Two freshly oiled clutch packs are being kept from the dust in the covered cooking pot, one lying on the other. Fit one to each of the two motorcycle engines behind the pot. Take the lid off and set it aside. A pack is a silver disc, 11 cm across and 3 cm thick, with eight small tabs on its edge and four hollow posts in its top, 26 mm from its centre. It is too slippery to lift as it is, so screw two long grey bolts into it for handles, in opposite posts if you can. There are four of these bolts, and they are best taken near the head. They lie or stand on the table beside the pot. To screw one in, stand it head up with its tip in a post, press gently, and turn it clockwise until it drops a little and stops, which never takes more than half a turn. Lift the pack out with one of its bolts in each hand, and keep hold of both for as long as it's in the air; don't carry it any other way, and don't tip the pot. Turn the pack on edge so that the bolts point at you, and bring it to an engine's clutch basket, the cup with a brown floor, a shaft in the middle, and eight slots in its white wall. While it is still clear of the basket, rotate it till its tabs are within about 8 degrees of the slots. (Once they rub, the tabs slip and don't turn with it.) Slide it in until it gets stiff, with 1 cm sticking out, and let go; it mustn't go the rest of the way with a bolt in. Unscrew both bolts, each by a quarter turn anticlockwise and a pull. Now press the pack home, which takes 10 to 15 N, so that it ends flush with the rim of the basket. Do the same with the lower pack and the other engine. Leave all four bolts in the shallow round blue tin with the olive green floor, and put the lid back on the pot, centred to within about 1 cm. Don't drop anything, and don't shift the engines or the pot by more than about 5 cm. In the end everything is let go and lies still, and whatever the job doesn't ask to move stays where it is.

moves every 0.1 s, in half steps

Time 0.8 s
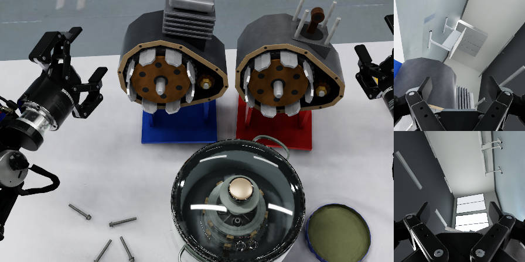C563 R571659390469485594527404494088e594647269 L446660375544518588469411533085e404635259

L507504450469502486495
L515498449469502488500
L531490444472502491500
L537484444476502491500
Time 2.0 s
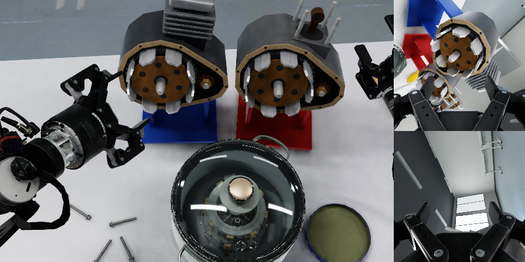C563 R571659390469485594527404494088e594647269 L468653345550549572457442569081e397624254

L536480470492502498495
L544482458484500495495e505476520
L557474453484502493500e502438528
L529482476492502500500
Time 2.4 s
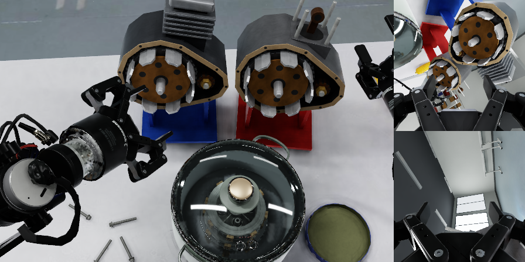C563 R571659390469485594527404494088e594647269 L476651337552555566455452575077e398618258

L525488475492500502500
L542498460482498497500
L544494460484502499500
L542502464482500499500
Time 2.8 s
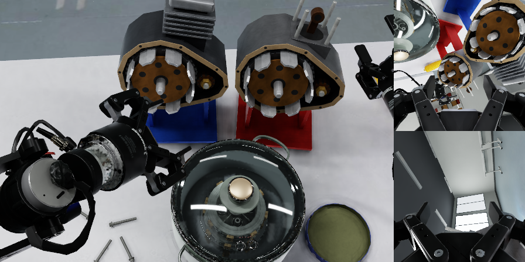C563 R571659390469485594527404494088e594647269 L484651329552562558454463581077e401608263

L548518461478498499500
L546516466482500499500
L542526470482500499495
L542542470478498499495
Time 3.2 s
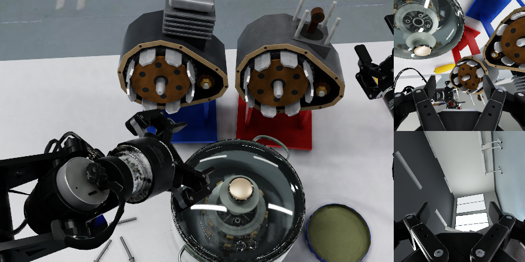C563 R571659390469485594527404494088e594647269 L492656322552570549452477584074e407603270

L540544472478498499500e536488534
L537542476478498499500e536482532
L531536482482496501500
L527532483486498499500
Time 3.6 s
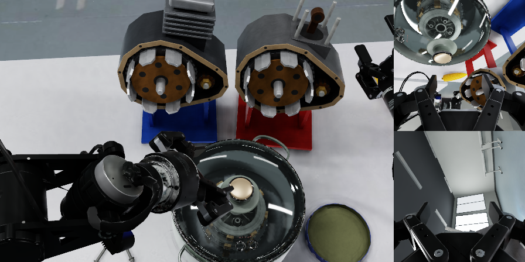C563 R571659390469485594527404494088e594647269 L499665317552576539450490586072e413602276

L523526485488498499500
L517524487488498499500e525476513
L510512493494500500500e520462507
L504506498498500502500
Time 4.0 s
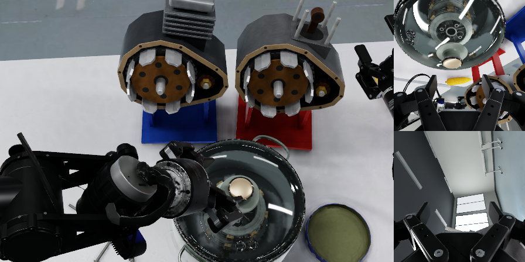C563 R571659390469485594527404494088e594647269 L502669314552578534449496586072e417599278

L508510496496498500500
L510512495494498500500
L508512494494500500500e522470507
L508512494494500500500e524464505
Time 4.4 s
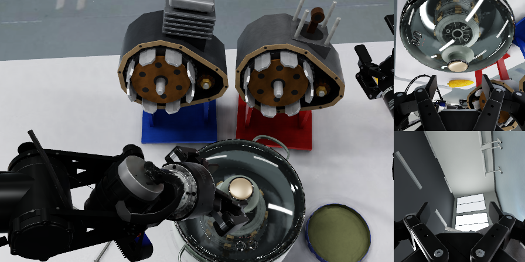C563 R571659390469485594527404494088e594647269 L504671313552579531448501585072e420597279

L506508500496500502500
L506506498
L502504498
Le508486500
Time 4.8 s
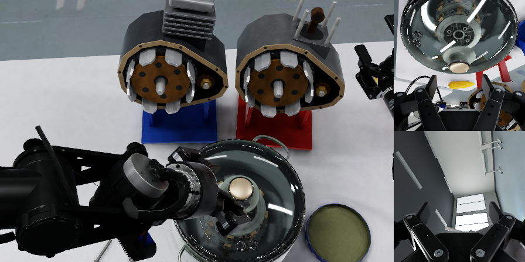C563 R571659390469485594527404494088e594647269 L505672313552580530448502585072e422595280

Le508486500
hold
hold
hold
L510516505
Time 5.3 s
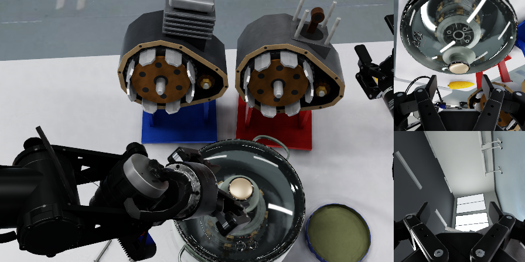C563 R571659390469485594527404494088e594647269 L505672313552580530448501585072e423594280

L517530511
L519538513
L521540513e535512520
L515532511e531504516
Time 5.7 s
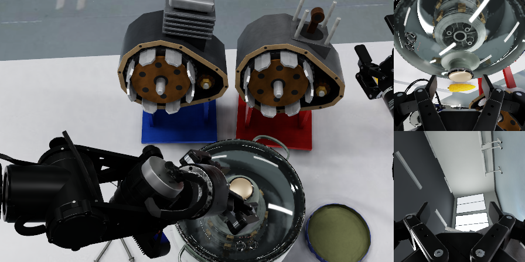C563 R571659390469485594527404494088e594647269 L509680315552580530448502585072e428597284

L510520509
L506508506502498502460
L502504504500498502460
L500500502500500500460
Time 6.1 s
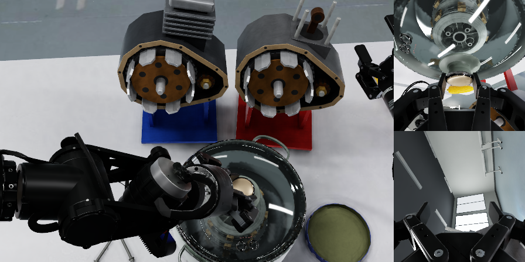C563 R571659390469485594527404494088e594647269 L511681316551580530447501585045e430597285

L498500502500500500460
L498500502500500500460
L498500502500500500460
hold
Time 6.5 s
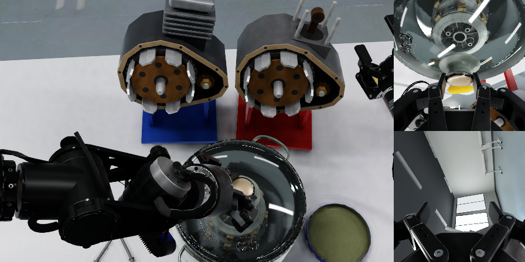C563 R571659390469485594527404494088e594647269 L511681316551580530448502585045e430597285

hold
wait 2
L500490502
L500480502
L490462503502498498490
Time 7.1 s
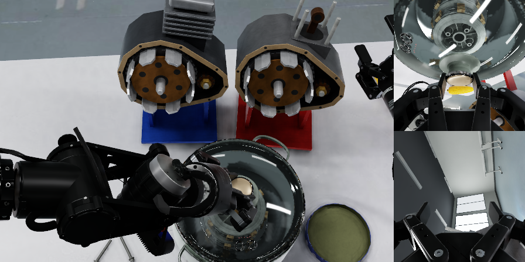C563 R571659390469485594527404494088e594647269 L509680315551581529448502585045e429596284

L480446507
L461446512502494496490
L449452515502490494490
L445458513502490494490
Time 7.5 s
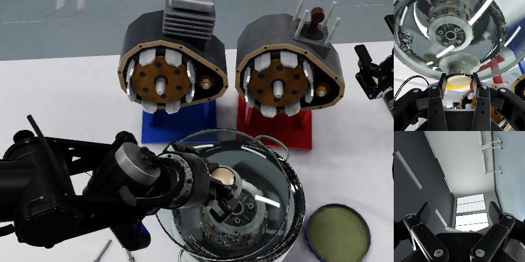C563 R571659390469485594527404494088e594647269 L500671317550580532444502583045e421591278

L443458515504490494490e454468455
L439458515504490494490e457468452
L439456517504490494490
L463470512502492496490
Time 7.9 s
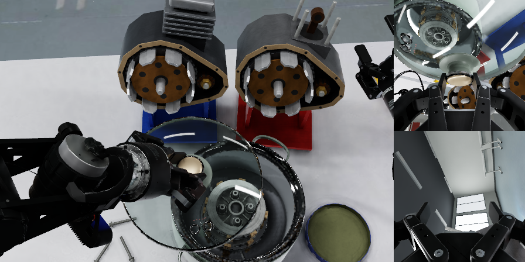C563 R571659390469485594527404494088e594647269 L488665319550579536439503579045e412586269

L461476510502492496490
L449472509500492496490
L439470515500490496490
L439480515500488496490
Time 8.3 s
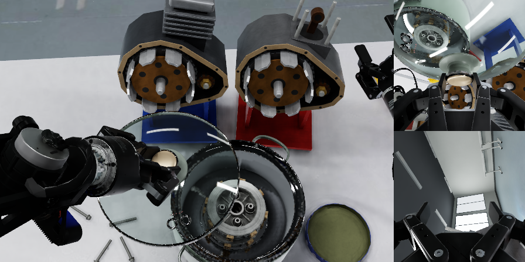C563 R571659390469485594527404494088e594647269 L478661319549578538435505576045e406585262

L431494512498486498490e476490459
L445498509498488498490e486486469
L451506509496488498490
L450520505492488498490
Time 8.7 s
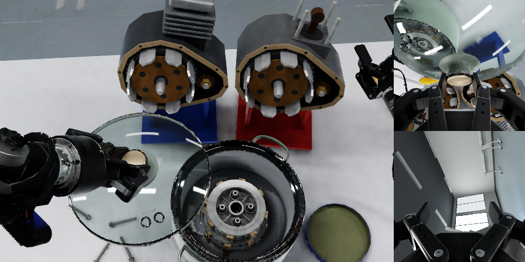C563 R571659390469485594527404494088e594647269 L466664320546580538429508570045e402585256

L450526503492488500490
L456534500492488500490
L456544500490488499490
L452550497488486501490e502502506
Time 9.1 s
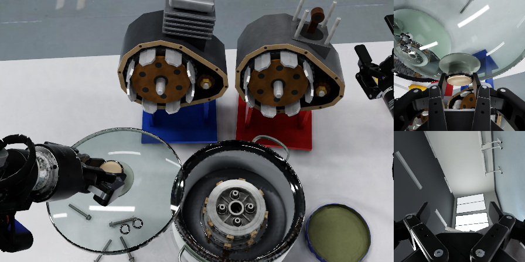C563 R571659390469485594527404494088e594647269 L456672318542583535423513562045e401587255

L472526501494492500490e506494504
L476526501494494500490
L468536502492490500490
L452552497488488503490
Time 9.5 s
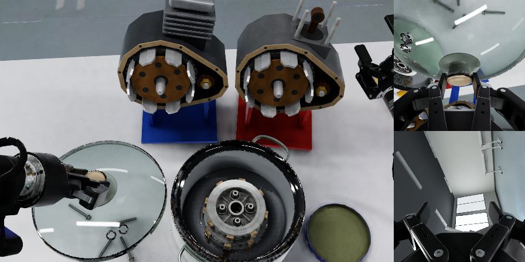C563 R571659390469485594527404494088e594647269 L448680317539586532418516556045e401587256

L476530499492494500490
L474530505494492500490
L466540506492490500490
L456548506492488502490
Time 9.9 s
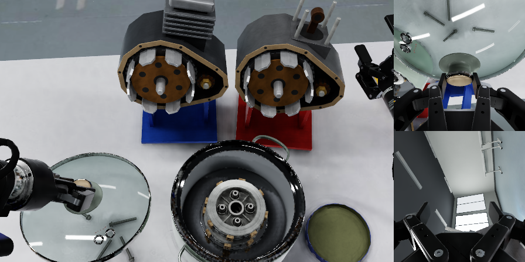C563 R571659390469485594527404494088e594647269 L442687317537588529415519550045e401589258

L459544518496488502490e514510529
L458544528498488504490e518514533
L466534528500490504490
L472528539504490500490
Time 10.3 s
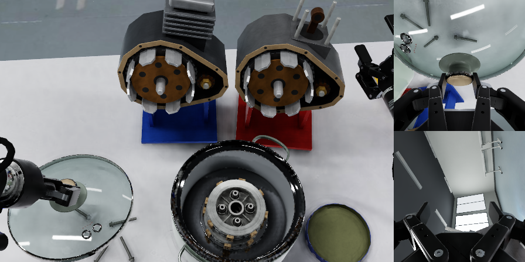C563 R571659390469485594527404494088e594647269 L432697321531590530411517541045e404593264

L473526553508488500490
L473520553508490502490
L479516557510492503490
L480512567514490503490
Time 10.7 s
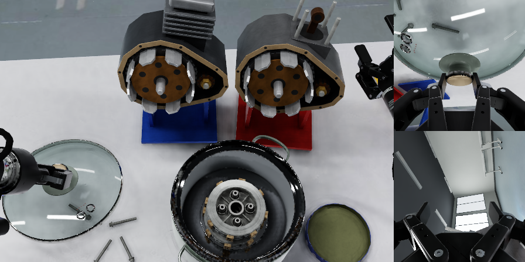C563 R571659390469485594527404494088e594647269 L426701332527589538407513535045e406598268

L480512573516490503490
L492508544508494502490
L492506544510494503490
L485508561514492501490
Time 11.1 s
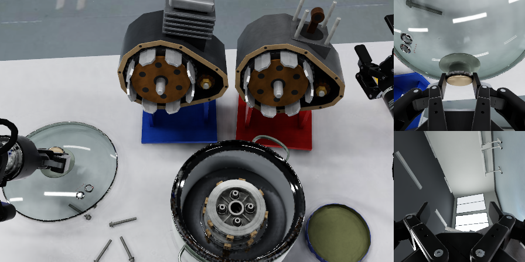C563 R571659390469485594527404494088e594647269 L422704342522586546405508531045e409602272

L476508573516490503490
L490506546510494503490
L496508540508496500490
L492510544510494501490
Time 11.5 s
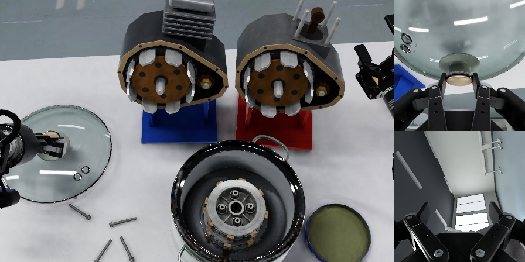C563 R571659390469485594527404494088e594647269 L418706351518583552404504527045e412608276

L490508546510494503490
L494506534508496500490
L499502526506496498490e504520502
L501506518
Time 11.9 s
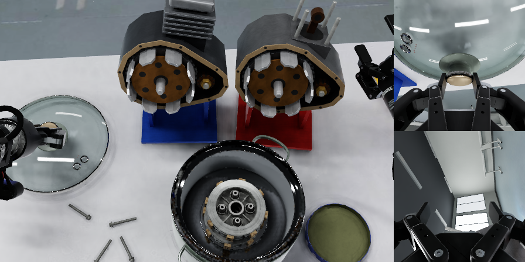C563 R571659390469485594527404494088e594647269 L416708356515582556403502524045e414613277

L501510514
L501510512504500500490
L501508512
L503504512
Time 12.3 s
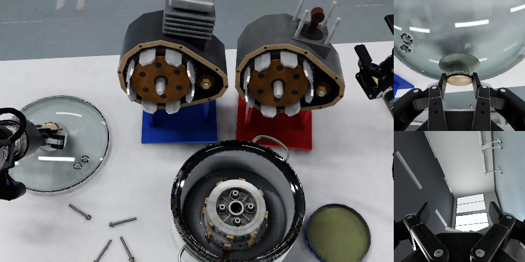C563 R571659390469485594527404494088e594647269 L416711357515581557403501524045e416617278

L503504510
L504508508
L504504506
L504500504
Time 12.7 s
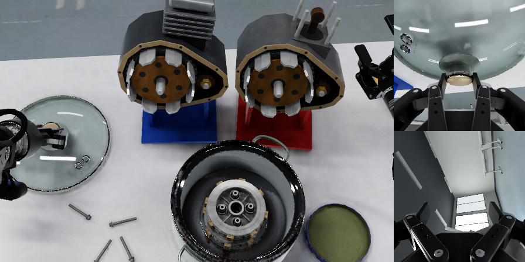C563 R571659390469485594527404494088e594647269 L416712358515581557403501524045e417618278

L504500504
L502500504
L502500502
L502500502
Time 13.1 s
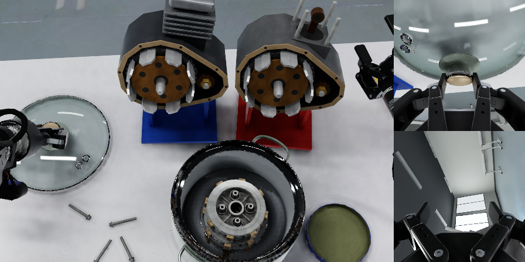C563 R571659390469485594527404494088e594647269 L416712358515581557403501524045e417618278

hold
L502500502502498500526
L502500502502498500526
L502500498500500500522
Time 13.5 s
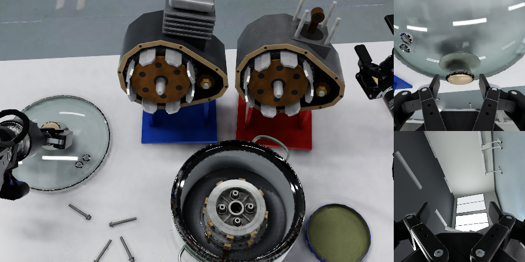C563 R571659390469485594527404494088e594647269 L416712359514580558403501523067e417618278

L500500498498500500505
hold
hold
hold
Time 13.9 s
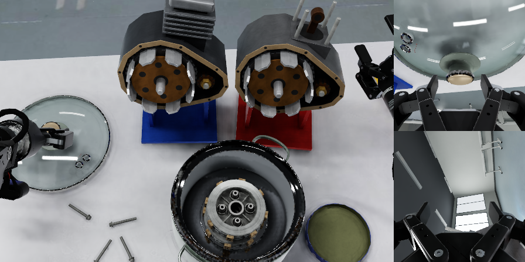C563 R571659390469485594527404494088e594647269 L416712359515580558403501523069e416618278

hold
hold
L501488490
L497476482
L492458472500504500500
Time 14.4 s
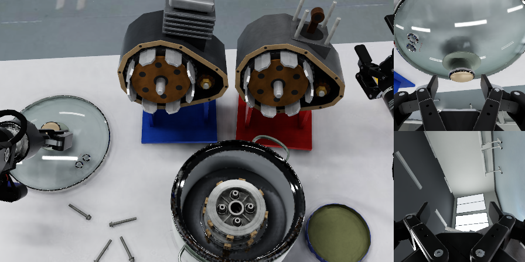C563 R571659390469485594527404494088e594647269 L416709356515581557403501524069e414614277

L490450463500506502500
L496466466498516506500
L503486472495526510500
L507500476495530512493
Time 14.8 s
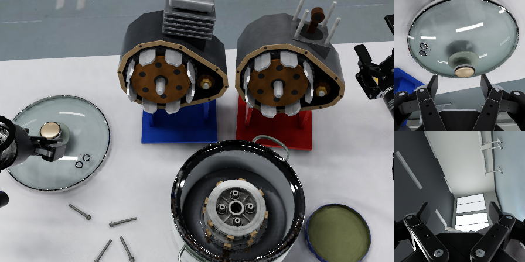C563 R571659390469485594527404494088e594647269 L416704350518583553407497538068e410606274

L509504478495534512493
L511506477495534512493
L511506481495534512500
L515506479493534510494
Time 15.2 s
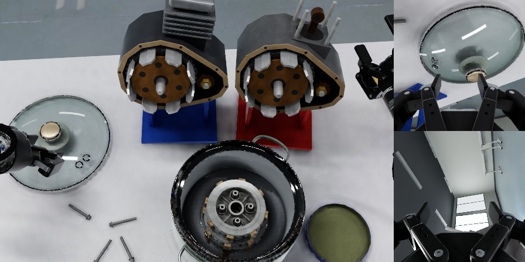C563 R571659390469485594527404494088e594647269 L418705345524587544421491560060e411605274

L511506481495534512500
L511506481495534512494
L511508479493534512500
L511506481495534514494e504500504
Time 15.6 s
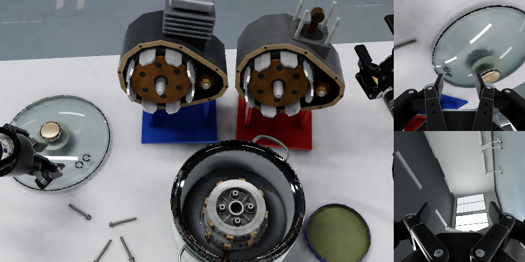C563 R571659390469485594527404494088e594647269 L420707341526590534440488579053e413604276

L511506481495534514500e504500502
L515506479495534510494
L513508479495536510500
L513508479493534512495
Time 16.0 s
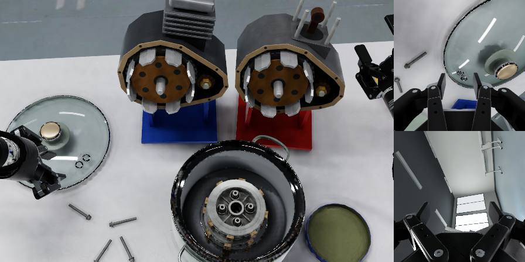C563 R571659390469485594527404494088e594647269 L422708337525594524463487592046e414604277

L511508479493534514500
L513506479495536512494
L513506477495534512500
L513508477493534512494
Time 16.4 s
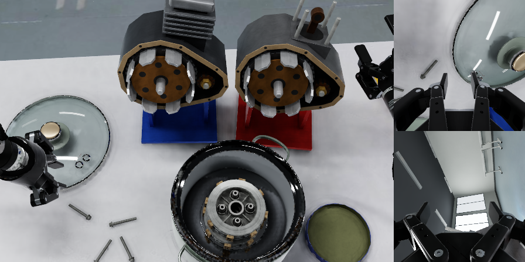C563 R571659390469485594527404494088e594647269 L424709333522597514488488599039e418602279

L515508479493536512500
L513508479493536512495
L513506477493534512500
L513508477495534512494e535486516
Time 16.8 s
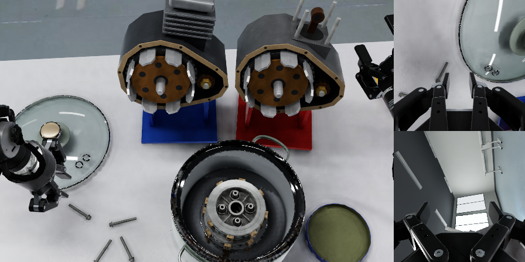C563 R571659390469485594527404494088e594647269 L427711329516599506515492599033e422601282

L515508477495536512500e539486518
L513508477493536514494
L513506481493532512500
L509504486498520506500
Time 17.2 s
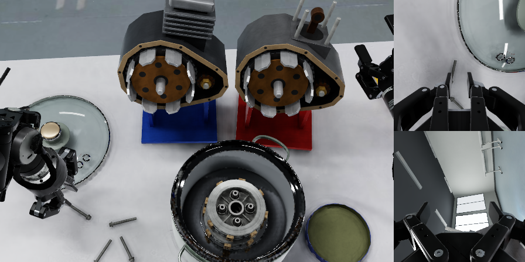C563 R571659390469485594527404494088e594647269 L430712326508600499537498593027e429599284

L507504490498516506500
L507504486496518508500e530494510
L509504486496522508500e533492512
L507502490498518506500
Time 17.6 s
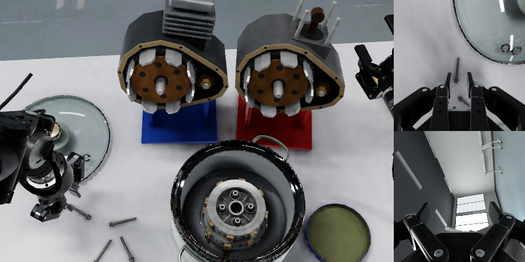C563 R571659390469485594527404494088e594647269 L431712324503600496549502587027e433598286

L507504490498514504495
L507504488498516506495
L504502492498510504500
Le514498503
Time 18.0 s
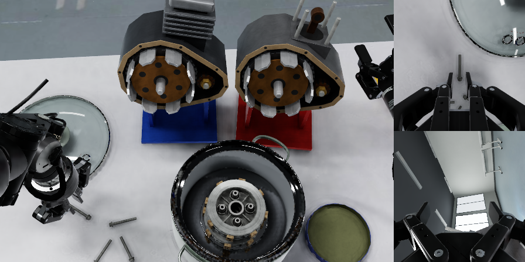C563 R571659390469485594527404494088e594647269 L432713322500600495556504583022e435598286

Le512498503
hold
hold
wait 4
R497488482500494500500 L498514502
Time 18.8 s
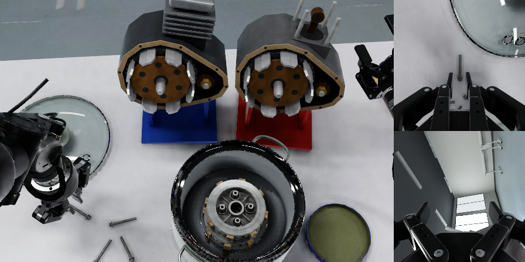C563 R570658390468485594528404494088e595646268 L432713323500600495556504583022e436598287

R494476464500490502500 L498528502
R499468448502486502491 L500534498
R499468438502484502492 L502532498500502500500
R499466438500484502494 L502530500
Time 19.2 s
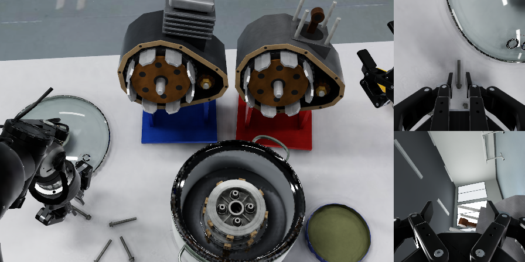C563 R568651379458483589530405496081e606645260 L432719323500600496556504583022e437603288

R502480460500490500500 L500520498
R502478460500490500494 L500514498
R493468448500484502494 L502512498
R493462438502482502500 L502514496e514510505
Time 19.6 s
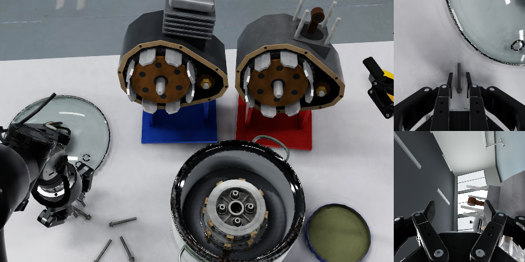C563 R566646371451482585532405499075e613643254 L432722323500600495556504582022e437606288

R500480462500490502500 L502508498e516506505
R496484462498490502494 L498506498
R485472447498486502494 L500504500
R485468439500484502500 L500506498
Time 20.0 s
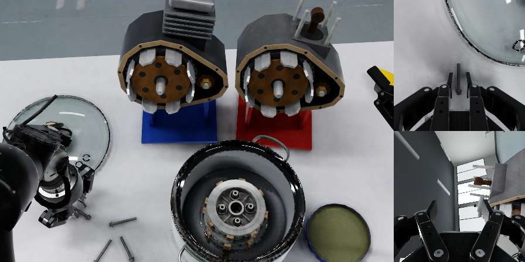C563 R563639359442481580534406503069e619638247 L432723323500600496557504582022e439607289

R481472439496482502494 L500504498500500498477
R475476439494482502495 L500502496500500498477
R473476440496482500500 L498502496500500500489
R467482442492482502494 L496502496
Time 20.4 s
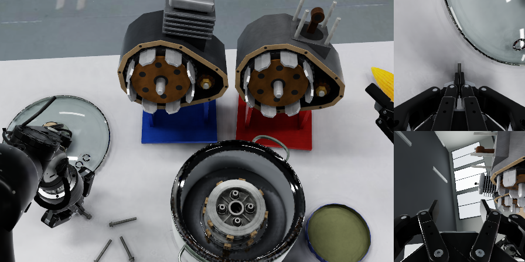C563 R557634347433483572535407511064e624632242 L432723323500600496557503582004e439607289

R463484444490484501495
R459484444490482501500
R459488446490482501495 Le512500503
R455488446490484499495 Le512500503
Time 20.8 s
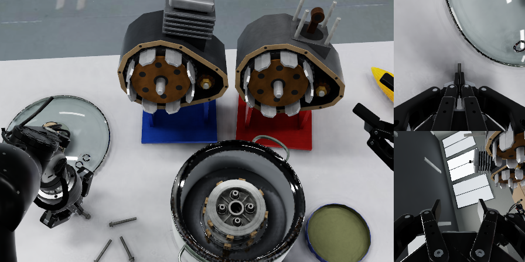C563 R548631335424487564535409522058e626627238 L432723323501600496556503582004e440607289

R453490445488484499500
R453490445488482501494 L502490498
R455490446488482501495 L504480498
R455488446488482501500 L502474504
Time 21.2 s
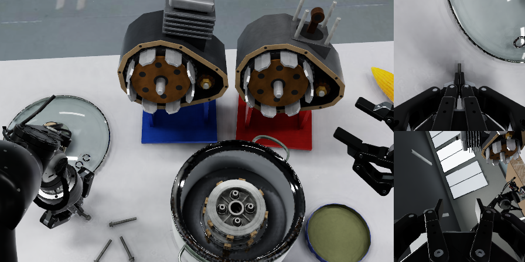C563 R539629324417491555532412535052e628622236 L432721322500600495557504582004e440605289

R451492449486482499495 L506464502500496494496
R446498453486482499495 L514454499501492488496
R454498461488486499500 L516456503501492488496
R450506467484486499495 L528456499501490480496
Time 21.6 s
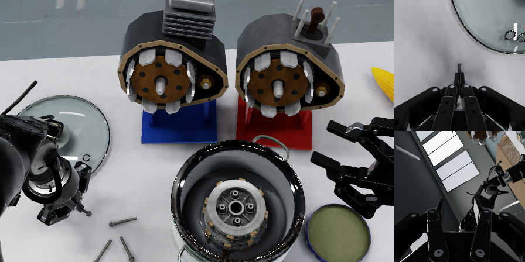C563 R529629315411497546527416548047e628621237 L435713321508600495554500584004e438598287

R440514467480484499500 L538452494501486472496
R453508475486488499500 L528464498503488480496
R455516486484488499500 L528464499503488480496
R444532491476488497500 L538456496501486472496
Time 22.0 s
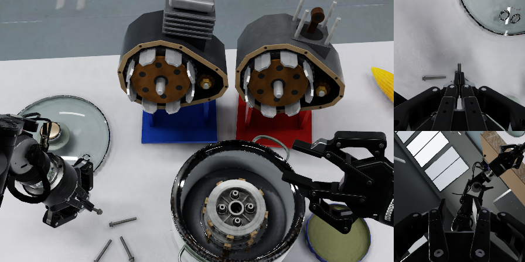C563 R518634310408505538521424562044e626623242 L442706319525597496546492588004e433592284

R454522494482490497500 L528462499501488478496
R454522498484490497493 L528464498501488480496
R448538503478490495493 L538456494501486474496
R454528500482492497500 L530462498501488478496
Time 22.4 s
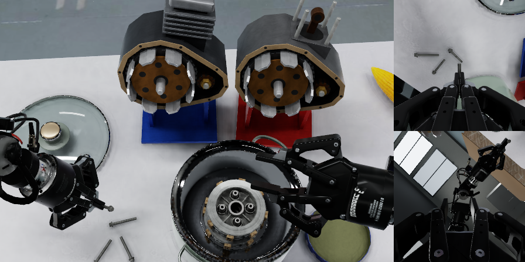C563 R509642310406513531514433573038e621628250 L448699317540592499537485592004e427588280

R452526499482492497500 L530462498501488478496
R446538501476490495500 L536456494501486472496e483482483
R454528500482492497500 L528462498501488478496
R454526500482492497493 L526464497501488480496
